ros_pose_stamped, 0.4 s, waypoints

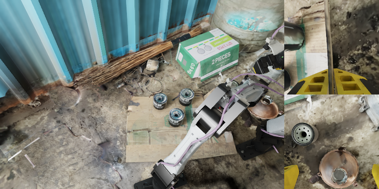R 239 -357 203, 32 -4 -95, -10 -99 0, 94. L 213 -128 73, 51 18 -84, -33 -86 -39, 3. Camera -149 360 842, 56 -20 -81, -34 -94 0
right_pose: {position: {x: 0.2388, y: -0.3567, z: 0.2031}, orientation: {x: 0.985, y: -0.051, z: 0.164, w: 0.010}}
right_gripper: {position: 0.0937}
left_pose: {position: {x: 0.2133, y: -0.1278, z: 0.0733}, orientation: {x: -0.934, y: 0.217, z: -0.237, w: 0.153}}
left_gripper: {position: 0.0029}

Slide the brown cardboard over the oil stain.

right_gripper: {position: 0.0941}
left_pose: {position: {x: 0.2088, y: -0.1104, z: 0.0648}, orientation: {x: -0.927, y: 0.236, z: -0.209, w: 0.202}}
left_gripper: {position: 0.0000}
